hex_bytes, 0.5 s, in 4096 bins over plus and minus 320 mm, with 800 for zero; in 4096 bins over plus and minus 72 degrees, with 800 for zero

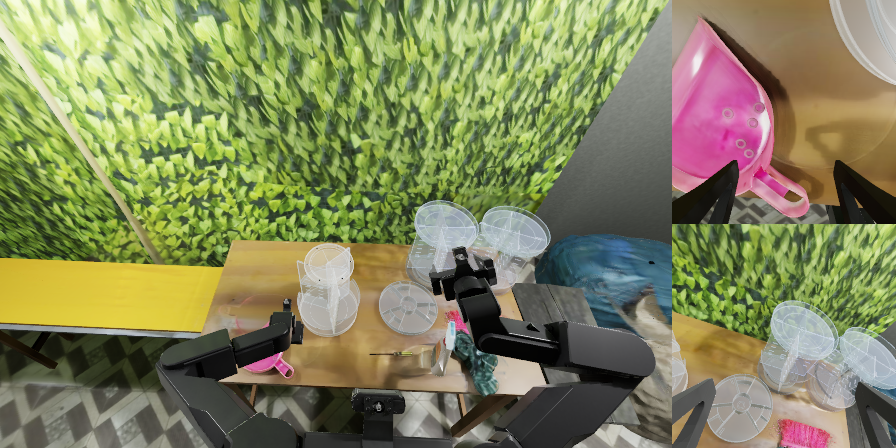R 294 672 482, 3 35 94, 95 -30 8, 99. L -178 1085 465, -6 99 10, 100 6 1, 68. Camera 1170, -1 73 68, 100 1 0

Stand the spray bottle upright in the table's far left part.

80080080080080080001B604A12679610B72AAE4E0
